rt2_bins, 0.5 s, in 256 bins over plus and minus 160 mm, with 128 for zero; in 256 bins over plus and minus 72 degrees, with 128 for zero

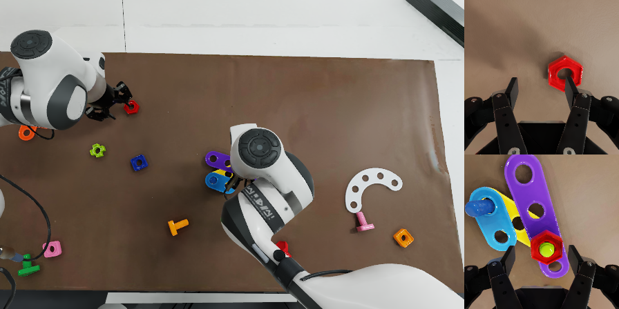R 524 -35 59, -1 2 -100, 82 -58 -2, 74. L 715 365 40, 0 0 -100, 68 -74 0, 59. Camera 459 14 760, 15 -2 -99, 0 -100 2

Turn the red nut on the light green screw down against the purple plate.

0 128 128 129 128 128 227 38 128 128 128 128 128 128 82
